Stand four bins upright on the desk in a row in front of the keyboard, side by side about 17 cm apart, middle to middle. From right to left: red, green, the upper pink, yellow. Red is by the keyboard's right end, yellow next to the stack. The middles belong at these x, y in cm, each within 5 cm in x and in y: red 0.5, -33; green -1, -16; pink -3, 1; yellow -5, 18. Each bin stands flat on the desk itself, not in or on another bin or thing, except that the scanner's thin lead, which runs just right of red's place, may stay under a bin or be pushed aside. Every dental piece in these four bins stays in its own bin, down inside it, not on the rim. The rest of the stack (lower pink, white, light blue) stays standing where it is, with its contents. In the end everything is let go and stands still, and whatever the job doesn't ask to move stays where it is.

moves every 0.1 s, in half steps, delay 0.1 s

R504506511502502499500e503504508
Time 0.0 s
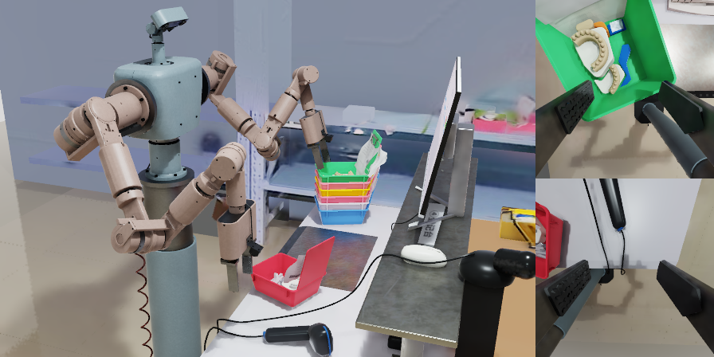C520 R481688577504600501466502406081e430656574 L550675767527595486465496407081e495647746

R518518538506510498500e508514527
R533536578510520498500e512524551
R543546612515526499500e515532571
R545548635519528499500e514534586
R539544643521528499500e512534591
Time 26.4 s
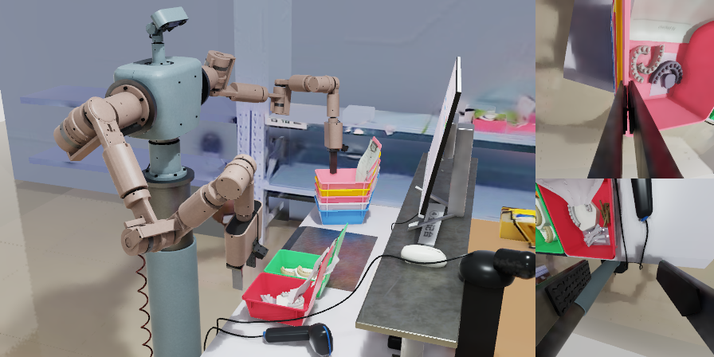C520 R483689585499597523466522408081e435656580 L560689785501598479506479402001e513618853

L500488500
L500474500
L500444500
L501418497
L500416464
L495424434
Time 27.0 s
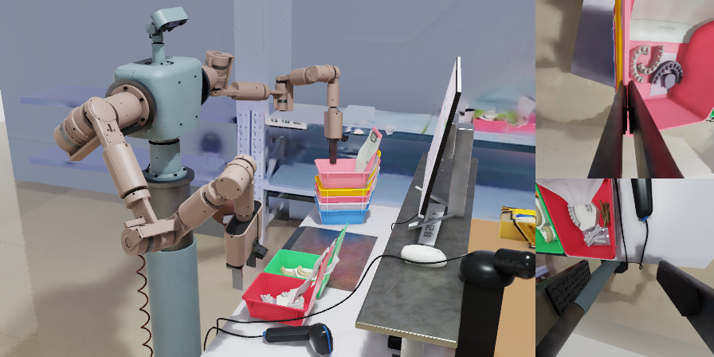C520 R483689585499597523466522408081e435656580 L560677785501598480508480402001e515615851

L491436422
L491446422
L494462443
L495476463
L498488484
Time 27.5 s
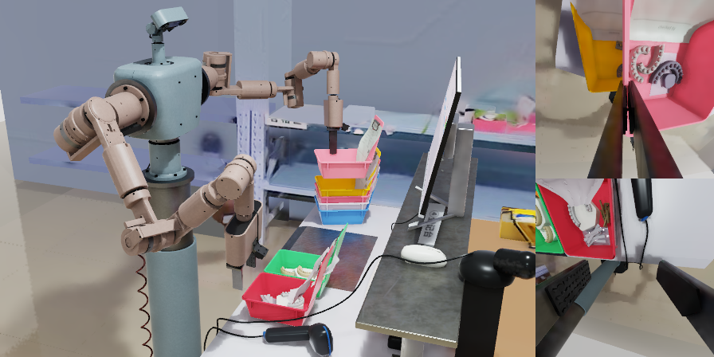C520 R483689585499597523466522408081e435656580 L557663767501598479506479402001e523609840

L501496496
hold
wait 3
L499514481500504500500e506504487
L497548429499512504500e521512452
L487592366500520506500e535522404
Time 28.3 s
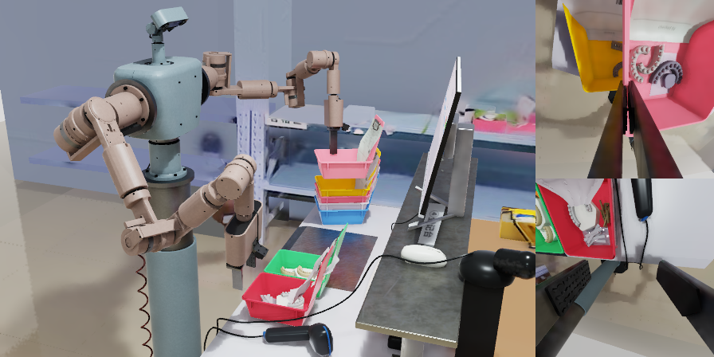C520 R483689585499597523466522408081e435656580 L558665763500598479504479402001e525609835

L469628322500528506500e537532367
L446650305501536504500e528542343
L426654308502536499500e513546336
L415640326501536496500e496542348
L420610363499532496500e486534375
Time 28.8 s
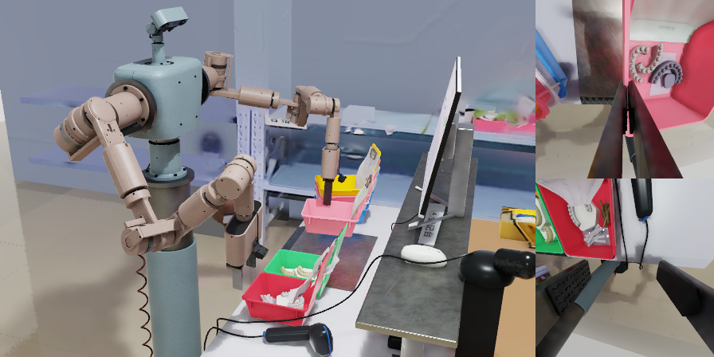C520 R483689585499597523466522408081e435656580 L544703713493598480475479405001e531618801

L444566416499520496500e486522422
L477524466499506498500e493510469
L495504493
hold
hold
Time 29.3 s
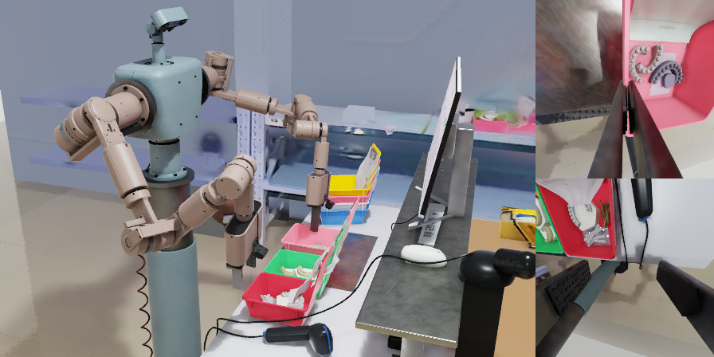C520 R483689585499597523466522408081e435656580 L537711703492598481467479408001e529622787

hold
L499512498
L499524498
L497520499
L497516499
L499514498
